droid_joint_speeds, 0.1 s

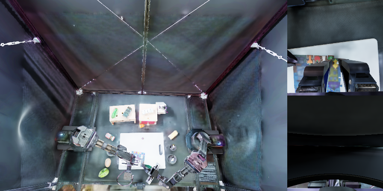R joints 47 40 16 -86 69 143, -189 -23 20, 53 78 -34, -83 56 -1, 0. L joints -20 23 10 -11 54 80, -182 70 34, -17 0 -99, 9 100 -2, 11. Camera -205 19 1252, 44 -2 -90, 2 -100 4

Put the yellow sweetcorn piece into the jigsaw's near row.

[0.00, -0.01, 0.03, 0.00, 0.00, 0.02, 1.00, 0.01, 0.03, -0.03, 0.01, 0.05, -0.03, 0.90]
